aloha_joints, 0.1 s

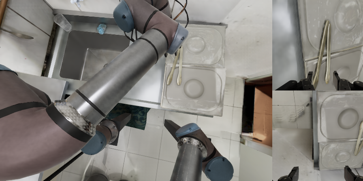R joints 45 -126 111 -94 -70 -40, 378 -346 418, 47 3 -88, 0 100 3, 88. L joints 59 -72 90 -103 -125 -204, 494 -20 227, -36 -45 -82, 2 -88 47, 44. Camera 232 66 752, 10 10 -99, 16 -98 -9
[1.035, -1.254, 1.573, -1.802, -2.174, -3.559, 0.50, 0.789, -2.191, 1.933, -1.645, -1.216, -0.703, 1.00]

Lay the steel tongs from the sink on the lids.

[1.141, -1.375, 1.589, -1.625, -2.161, -3.433, 0.68, 0.789, -2.191, 1.933, -1.645, -1.216, -0.703, 1.00]
